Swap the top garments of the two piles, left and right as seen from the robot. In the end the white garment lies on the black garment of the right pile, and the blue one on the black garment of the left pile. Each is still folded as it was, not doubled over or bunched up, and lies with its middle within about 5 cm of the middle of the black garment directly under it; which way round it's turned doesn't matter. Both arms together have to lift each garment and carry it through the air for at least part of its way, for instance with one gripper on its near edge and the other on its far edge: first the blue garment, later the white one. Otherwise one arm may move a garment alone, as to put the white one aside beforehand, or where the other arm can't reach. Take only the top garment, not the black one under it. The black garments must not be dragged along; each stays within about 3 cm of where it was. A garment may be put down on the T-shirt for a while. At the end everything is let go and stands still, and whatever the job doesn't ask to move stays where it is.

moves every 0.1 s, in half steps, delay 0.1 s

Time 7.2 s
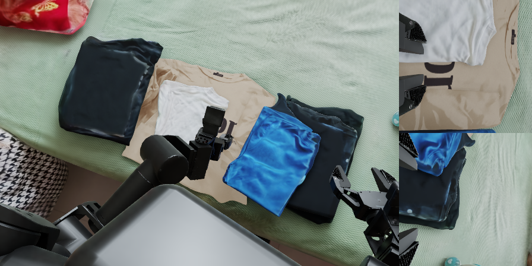C578 R607695272509560579600496492083e554645154 L516729301526586544594489467032e438656223

L501502496
L501502496
hold
hold
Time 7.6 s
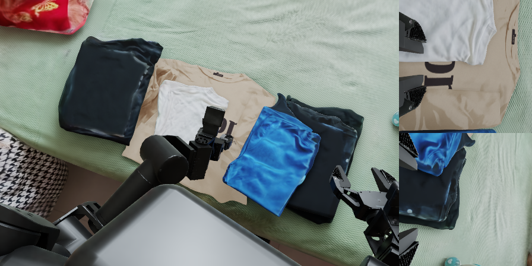C578 R607695272509560579600496492083e554645154 L516729301526586544594489467034e438656223

hold
hold
hold
hold
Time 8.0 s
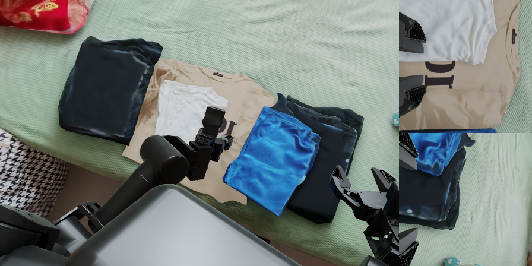C578 R607695272509560579600496492083e554645154 L516729301526586543594489467034e438656223

hold
hold
R491502492499502503500 L501494502
R485504486 L503486501
R468508470496506508488e498478465 L508466506
